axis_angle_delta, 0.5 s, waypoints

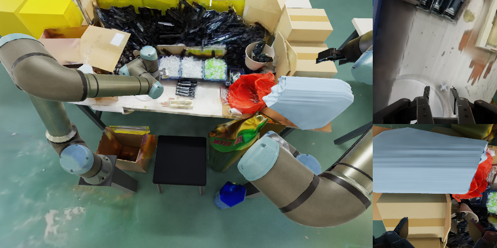R 378 -529 424, 48 3 -88, -1 100 3, 88. L 478 225 40, 0 4 -100, -96 -28 -1, 33. Camera -189 0 972, 44 3 -90, 5 -100 -1

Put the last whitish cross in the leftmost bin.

left position: -0.5 -0.7 -0.2; rotation: -0.89 -0.15 -0.42 2.2; gripper: 3.3
